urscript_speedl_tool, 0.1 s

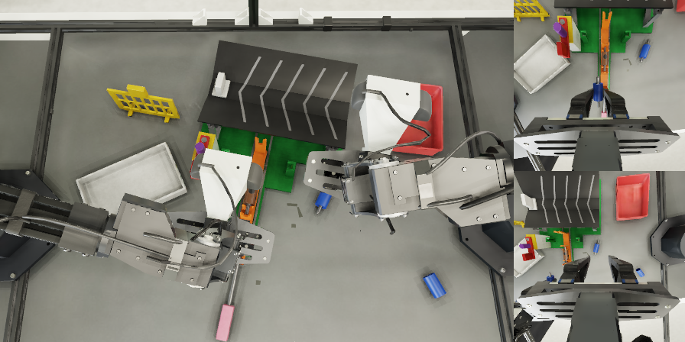R 138 591 176, 6 94 34, 98 0 -19, 42. L -50 661 114, 6 94 34, 98 1 -19, 20. Camera 780, 0 95 30, 100 0 0

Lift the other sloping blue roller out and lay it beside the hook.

speedl(in_tool([-0.039, -0.125, 0.054, 0.00, 0.00, 0.00]), a=5) # right
rq_move(75) # right
speedl(in_tool([-0.097, -0.098, 0.004, 0.00, 0.00, 0.00]), a=5) # left
rq_move(255) # left
